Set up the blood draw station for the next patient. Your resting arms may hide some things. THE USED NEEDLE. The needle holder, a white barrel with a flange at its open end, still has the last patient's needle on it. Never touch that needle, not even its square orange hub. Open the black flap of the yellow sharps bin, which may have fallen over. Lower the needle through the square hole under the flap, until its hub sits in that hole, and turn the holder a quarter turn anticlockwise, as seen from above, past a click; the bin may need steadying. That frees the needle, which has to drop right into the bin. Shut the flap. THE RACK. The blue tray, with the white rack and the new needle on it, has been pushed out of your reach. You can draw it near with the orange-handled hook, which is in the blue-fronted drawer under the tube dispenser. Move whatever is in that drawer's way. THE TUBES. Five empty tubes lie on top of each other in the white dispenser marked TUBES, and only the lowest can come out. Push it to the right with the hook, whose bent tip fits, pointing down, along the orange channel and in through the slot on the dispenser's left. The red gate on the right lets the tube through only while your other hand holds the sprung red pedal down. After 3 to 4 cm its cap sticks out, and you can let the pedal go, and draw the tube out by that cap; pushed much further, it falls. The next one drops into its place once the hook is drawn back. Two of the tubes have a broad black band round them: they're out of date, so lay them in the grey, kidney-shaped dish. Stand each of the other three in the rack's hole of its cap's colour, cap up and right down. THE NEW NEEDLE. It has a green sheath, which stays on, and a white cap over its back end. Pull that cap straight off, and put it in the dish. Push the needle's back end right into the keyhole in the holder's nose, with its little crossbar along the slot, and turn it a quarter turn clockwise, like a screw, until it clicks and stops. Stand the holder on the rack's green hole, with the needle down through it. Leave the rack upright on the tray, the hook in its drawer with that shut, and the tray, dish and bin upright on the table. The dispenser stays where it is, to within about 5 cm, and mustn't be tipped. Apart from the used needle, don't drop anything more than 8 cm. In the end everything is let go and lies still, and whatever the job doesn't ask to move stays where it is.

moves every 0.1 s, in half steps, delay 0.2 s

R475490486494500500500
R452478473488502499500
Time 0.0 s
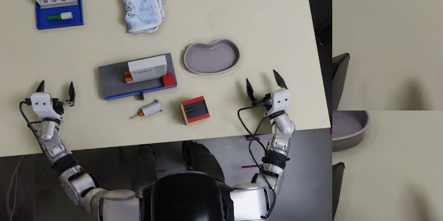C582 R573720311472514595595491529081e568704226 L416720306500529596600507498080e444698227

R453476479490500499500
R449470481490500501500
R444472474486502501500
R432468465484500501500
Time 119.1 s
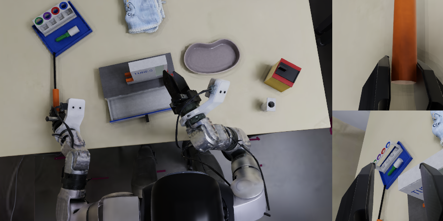C582 R501668298456516588559580515034e547698256 L414723284449551569570572499018e440693210

L509496430502508496490e505462426
L509496430502508496490e509458428
L509496430502508496490
L508494432502508496490
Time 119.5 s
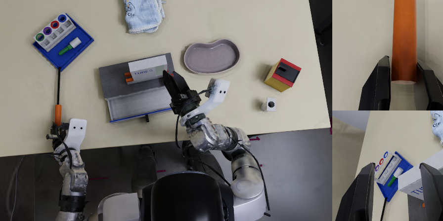C582 R501668298456516588559580515034e547698256 L416724273453551572570572495018e441689198

L507494430502508498490
L505492430502508500490
L505494428502508500490
L503496426500508502490
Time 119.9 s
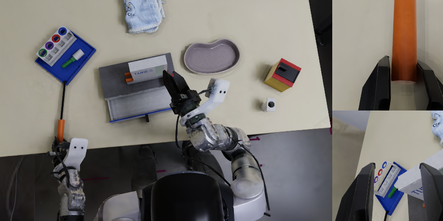C582 R501668298456516588559580515034e547698256 L418723262458551575571570491018e444682187

L503498424500508502490
L503500422500508500490
L503500418498506500490
L504500416496506500490
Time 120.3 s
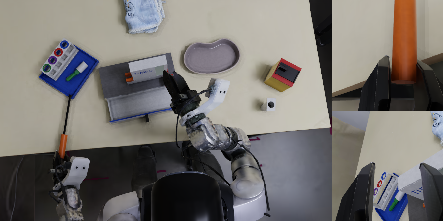C582 R501668298456516588559580515034e547698256 L420723249464549579570571487018e450674179

L504498416498506502490
L501498420498506502490
L501500426
L498498440496500500490
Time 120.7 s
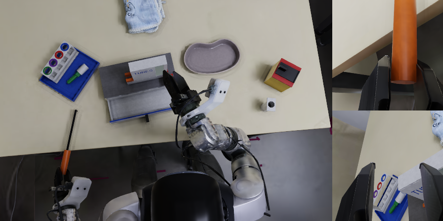C582 R501668298456516588559580515034e547698256 L423723238470549582568571483018e454670176

L496498446
L493498449496498500490
L493498449494496502490
L491498457494496502490
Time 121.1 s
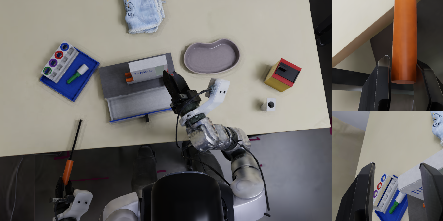C582 R501668298456516588559580515034e547698256 L424723232473548583568571481018e456669175

L491498459494494502490
L491498459494494502490
L491498459494494502490
L491498457494494500490
